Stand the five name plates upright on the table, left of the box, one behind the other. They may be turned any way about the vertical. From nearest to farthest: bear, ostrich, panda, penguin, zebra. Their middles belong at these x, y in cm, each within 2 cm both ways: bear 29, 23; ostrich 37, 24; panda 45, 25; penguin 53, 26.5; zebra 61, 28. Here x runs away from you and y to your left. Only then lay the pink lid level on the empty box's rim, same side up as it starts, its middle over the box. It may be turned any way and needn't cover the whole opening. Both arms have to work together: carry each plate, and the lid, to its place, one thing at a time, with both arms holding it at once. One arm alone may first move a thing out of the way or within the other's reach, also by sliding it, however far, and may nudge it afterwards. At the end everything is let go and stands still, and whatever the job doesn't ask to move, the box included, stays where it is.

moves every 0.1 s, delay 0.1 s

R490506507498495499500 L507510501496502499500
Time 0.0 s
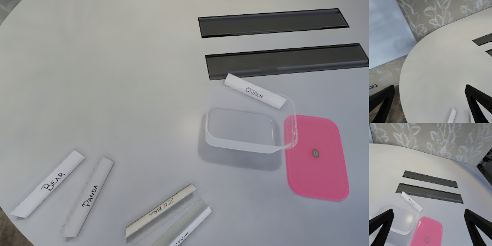C567 R575534272498532595596473511099e640549200 L423534270498533594595529492099e362550196

R480512513497489499500 L514520503492504498500
R471522521494484498500 L523532505488507499500
R467523526493482498500 L530540505485509500500
R461527531492479497500 L535549504482511501500e508490524
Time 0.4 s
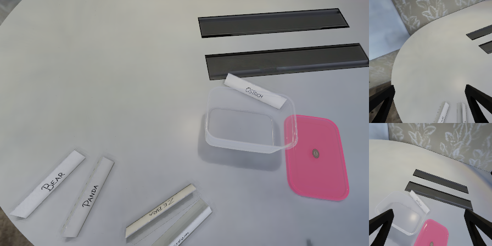C567 R566540277482537591591471530099e639550204 L428542271504544590596524485099e363549199

R458529534492477496500 L538553504480512501500e509489527
R458535534490477495471 L536551500481512503460
R458537532491477495471 L539549498481513502460
R461539525492477494484 L537554493479513503475
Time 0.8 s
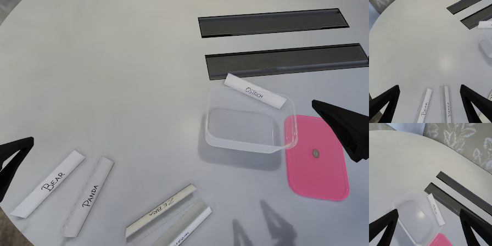C567 R547551287455546576571467562078e635552216 L442562273516567573592516465075e367546210

R464541519492477493500 L537555489479513505495e517495537
R468542510493477493500 L535551483481513505500e520493536
R470544505494477493500 L534548478482514507500
R474547494496477491500 L533546472483514507500
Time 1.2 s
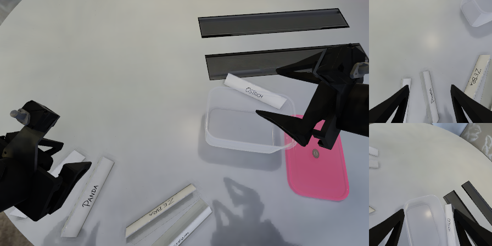C567 R532566290436557552539467586069e630554228 L456583268522585547584508446058e374546225

R476549486497476491500e487506521 L534550468482514508500
R478550475499476491500 L532549462482515509500e536500545
R481552471499477491500 L531547461483516509500e542499545
R481553465499476492500 L527543464486515510500
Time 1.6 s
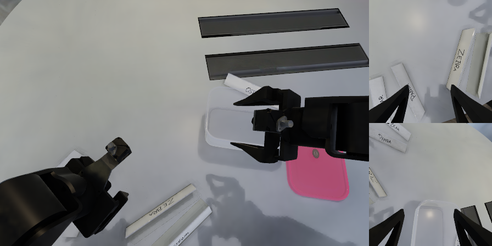C567 R523585283430566528503464593069e625558236 L469602257519596521572500431058e386548242

R481552464500476492500 L527542464486514509500
R483546466500479493500 L523541466487513508500
R484540470501483494500 L519536472489510507500
R489532479501488496500 L512529484493506505500e532509520
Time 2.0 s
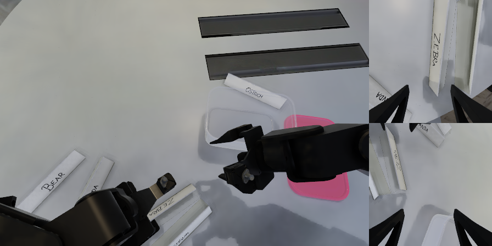C567 R518604271433573509471463589069e621564241 L478618244509600500559495420058e403552258

R492527483499491498500 L509525491496505503500e525506514
R496516491499496499500 L502514499498501503500
R497507495 L503504503
R498502497 L503502502
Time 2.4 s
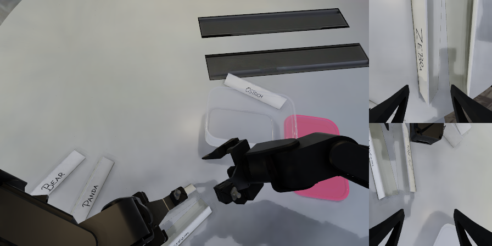C567 R516612266434575503463464586069e619568244 L481625239505600494555492417058e411555263

R498501497 L503501502
R498501497 L502501502
R498501498 L502501502
R498501498 L502501502
R498501499 L502501501
hold
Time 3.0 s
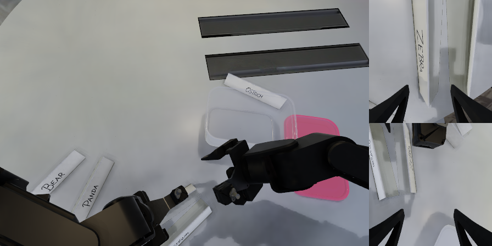C567 R515612266434575502462464585069e619568244 L481626240505600494555492417058e411555263

hold
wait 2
L498511498
L497523496
L494527492
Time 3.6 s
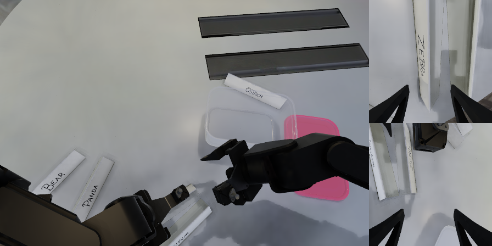C567 R515612266434575502462464585069e619568244 L482628240507600496555493417058e412557263

L495523494499499502500
L498516499
L498512497
L499508499
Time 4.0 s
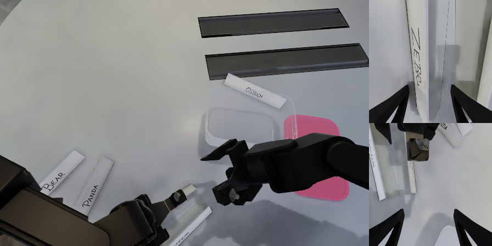C567 R515612266434575502462464585069e619569244 L481636239506600495556493417058e413562264

L499506499
L499505499
L499504500
L499502499
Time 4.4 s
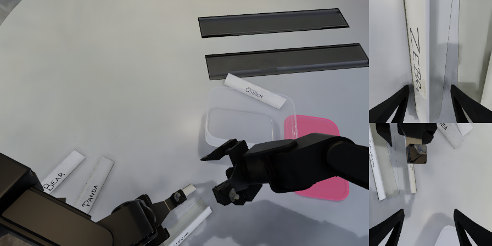C567 R515612266434575502462464585069e619569244 L481638239506600495556493417058e414564265

hold
hold
hold
L499500499499500500460
L499499499499500500460
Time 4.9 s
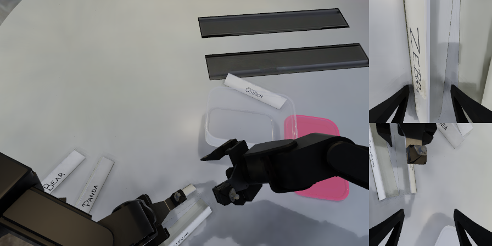C567 R515612266434575502462464585069e619569244 L481638239506600495556493417052e414564265

L499499500500500500460
L499498501500500500463
L499492500500500500463
L500487501500500500463
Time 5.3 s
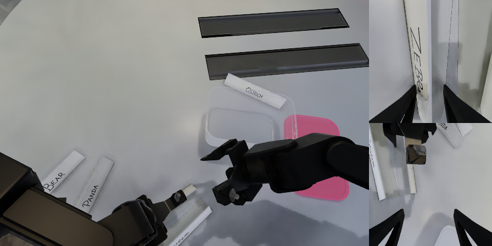C567 R515612266434575502462464585069e619569244 L481638239506600495555493417037e414564265

L499478499
L501470502502500499465
L501467502503501498473
L500470498501502498486
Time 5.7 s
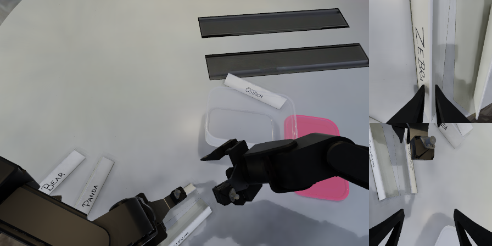C567 R515612266434575502462464585069e619569244 L481632239504600494557493418010e413560264

L499480499501501498495
L499489500502501499495
L498495498501501500495
L499495498
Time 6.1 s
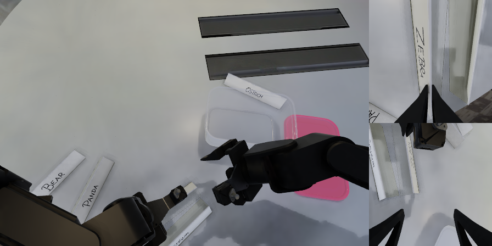C567 R515612266434575502462464585069e619569244 L481626239505600494557492418005e412556263

L498495498
L498495498
L499497498
L499498499
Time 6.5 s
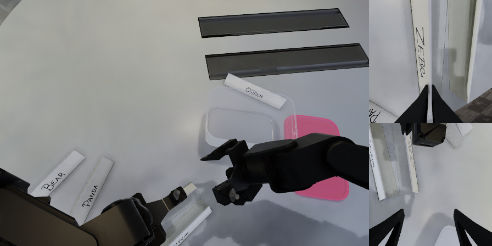C567 R515612266434575502462464585069e619569244 L481626239505600495556493418005e412556263

hold
hold
hold
hold
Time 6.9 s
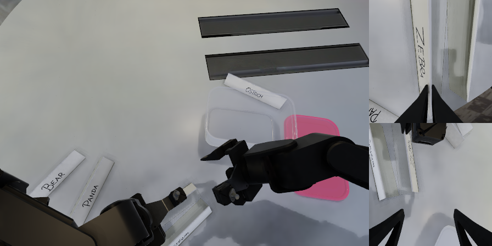C567 R515612266434575502462464585069e619569244 L481625239505600495556493418005e411555263

hold
L499501503500501500496
L497503507500502500496
L494505514500502500496
L492506519501501501496
L490507527502500501496
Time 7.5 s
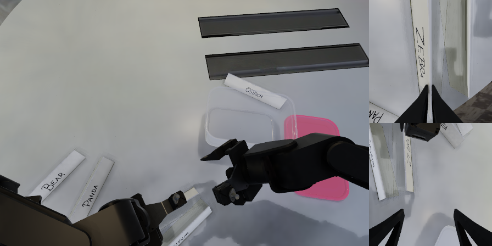C567 R515612266434575502462464585069e619569244 L480625239507600493550491414005e408554261

L490507528501501501496
L488507530501500502496
L490506530502501501496
L493504523
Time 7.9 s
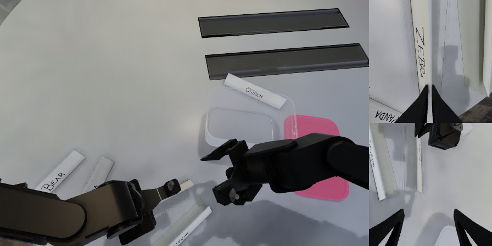C567 R515612266434575502462464585069e619569244 L476627246507600493543491410005e402552257

L492504520501498501496e497491496
L493504518501501501496e499490497
L492504519
L494504515
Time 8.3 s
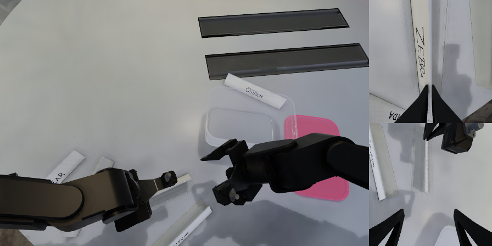C567 R515612266434575502462464585069e619569244 L474627251506600493540491409005e400549255

L495506512501499501496
L496507512
L495508513501499501496
L496507511
